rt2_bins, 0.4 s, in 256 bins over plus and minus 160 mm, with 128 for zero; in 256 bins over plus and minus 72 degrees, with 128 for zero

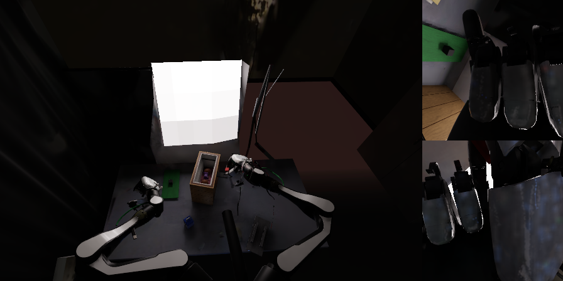R 502 -34 210, 2 71 -71, -100 8 5, 20, tips 18 92 73, 18 47 77, 19 75 9, 38 72 0, 53 70 -9. L 335 424 200, -6 29 -95, 98 21 0, 55, tips 27 -115 71, 28 -34 75, 21 -77 4, 37 -74 -6, 52 -73 -17. Camera -126 69 1165, 67 -1 -74, 0 -100 1

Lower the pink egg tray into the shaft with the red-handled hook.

0 122 122 129 140 124 129 255 128 128 128 128 128 128 128 128 128 128 128 128 128 128 128 128 128 128 128 128 128 92 128 128 128 128 128 128 128 128 128 128 128 128 128 128 128
